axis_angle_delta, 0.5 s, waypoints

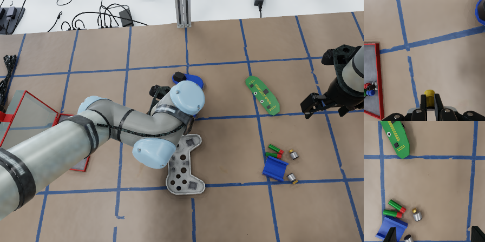R 456 -367 194, 0 -1 -100, 0 -100 1, 87. L 470 149 92, 9 51 -86, -15 -84 -52, 13. Camera 171 -12 823, 42 4 -91, -3 -100 -6

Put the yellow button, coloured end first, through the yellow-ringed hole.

right position: 0.0 0.0 0.0; rotation: 0.73 0.18 -0.66 0.1
left position: -8.4 -6.1 7.0; rotation: 0.17 0.74 -0.65 27.6; gripper: 0.0
